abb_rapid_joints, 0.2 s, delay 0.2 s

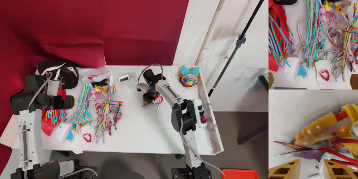R joints 25 134 120 -67 -4 -30, 444 -91 68, 12 13 -98, 82 -57 2, 26. L joints 13 77 99 -84 7 10, 276 355 309, 49 -1 -87, 1 -100 2, 94. Camera -107 -26 981, 56 3 -83, 2 -100 -2
T_ROB_R: MoveAbsJ [25.0,134.1,120.4,-67.1,-3.5,-29.7], vmax, fine, tool0;
T_ROB_R: g_MoveTo 26.3;
T_ROB_L: MoveAbsJ [13.0,76.8,98.9,-83.6,7.2,10.3], vmax, fine, tool0;
T_ROB_L: g_MoveTo 94.0;

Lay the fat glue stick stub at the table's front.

T_ROB_R: MoveAbsJ [22.3,132.1,119.6,-69.4,-3.7,-25.9], vmax, fine, tool0;
T_ROB_R: g_MoveTo 27.1;
